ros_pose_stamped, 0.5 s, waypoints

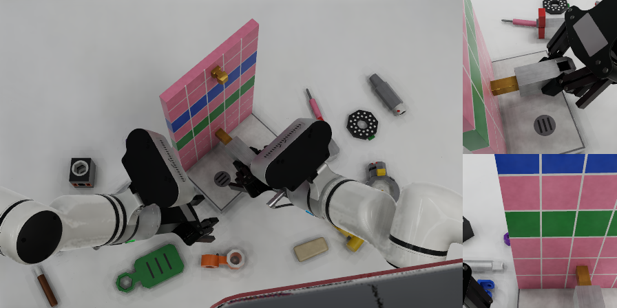R 375 -15 60, 57 41 -71, 58 -82 0, 24. L 313 64 49, 19 -52 -83, -92 -38 3, 33. Camera 100 55 831, 35 -6 -93, -16 -99 0
right_pose: {position: {x: 0.3752, y: -0.0154, z: 0.0605}, orientation: {x: -0.881, y: -0.281, z: -0.363, w: 0.115}}
right_gripper: {position: 0.0240}
left_pose: {position: {x: 0.3126, y: 0.0644, z: 0.0491}, orientation: {x: 0.798, y: -0.529, z: 0.232, w: 0.173}}
left_gripper: {position: 0.0329}

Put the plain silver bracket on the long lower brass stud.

right_pose: {position: {x: 0.3798, y: -0.0117, z: 0.0609}, orientation: {x: -0.881, y: -0.280, z: -0.363, w: 0.116}}
right_gripper: {position: 0.0000}
left_pose: {position: {x: 0.3127, y: 0.0642, z: 0.0493}, orientation: {x: 0.797, y: -0.530, z: 0.232, w: 0.173}}
left_gripper: {position: 0.0332}
